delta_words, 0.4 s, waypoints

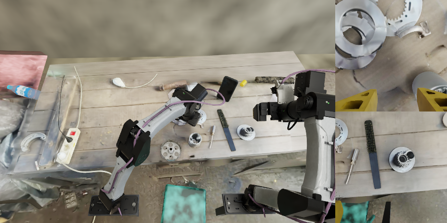R 376 587 356, 0 89 46, 100 0 1, 94. L 96 779 443, 16 96 21, 83 -2 -55, 35. Camera 898, -1 85 53, 100 1 0

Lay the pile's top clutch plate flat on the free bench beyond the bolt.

R right 0 tipaway 0 L left 13 down 13 away 104 tipaway 8 cw 33 tipright 8 open 1
